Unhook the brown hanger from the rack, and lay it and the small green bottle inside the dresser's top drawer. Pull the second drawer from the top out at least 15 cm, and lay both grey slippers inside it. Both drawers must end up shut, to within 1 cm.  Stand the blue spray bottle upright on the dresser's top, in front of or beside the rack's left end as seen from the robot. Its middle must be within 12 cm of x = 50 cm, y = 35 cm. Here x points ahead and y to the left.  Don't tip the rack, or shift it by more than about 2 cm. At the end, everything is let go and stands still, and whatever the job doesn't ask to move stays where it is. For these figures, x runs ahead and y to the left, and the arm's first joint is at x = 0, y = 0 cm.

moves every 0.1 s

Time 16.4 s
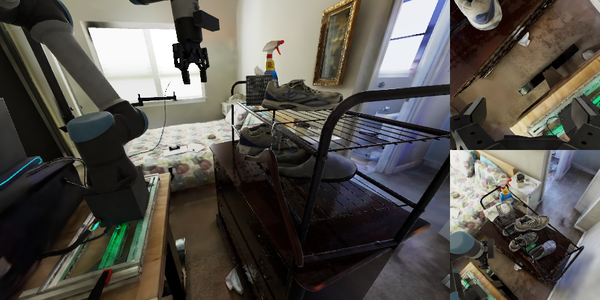C525 R476505390503600500455501411085

R500499500500492500460
R500498500500484500460
R500498500500486500460
R499500500500494500460
R499501500500500500470
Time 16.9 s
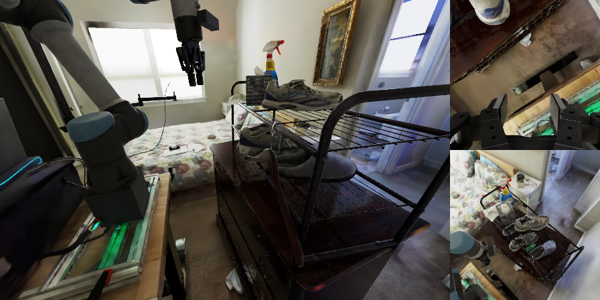C525 R476505390503600500468501405039

R499501500500500500478
R499501500500500501488
hold
hold
hold
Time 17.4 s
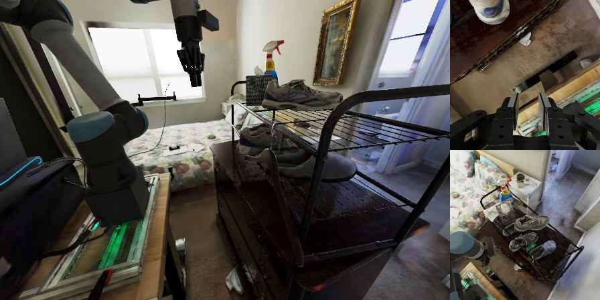C525 R476505390502600500468501405022

hold
R505507497
R519525489504500502500
R537551476509499504500
R548578461514499506500
R549598449517499505500
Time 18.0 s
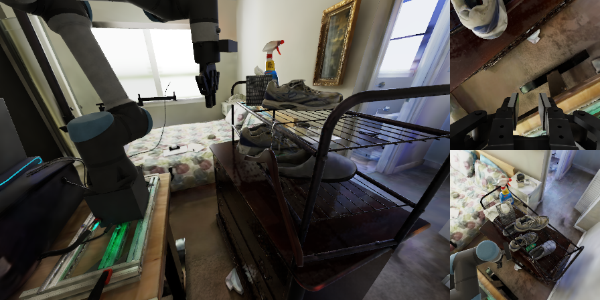C525 R489525380498599512469511406022

R539610441520500503500
R525614438522501499500
R510611442522503496500
R498600451520504493500
R490582463517504491500
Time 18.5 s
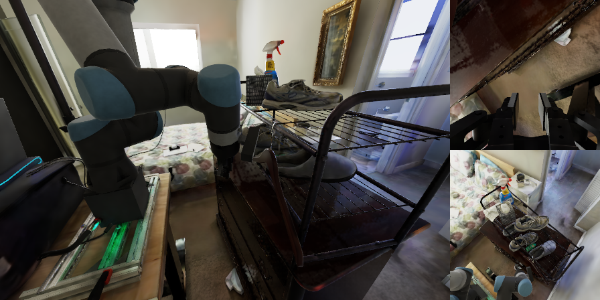C525 R498570356501591541468539414022

R487560475513503492500
R490537487508502494500
R495517495503501498500
R498505500
hold
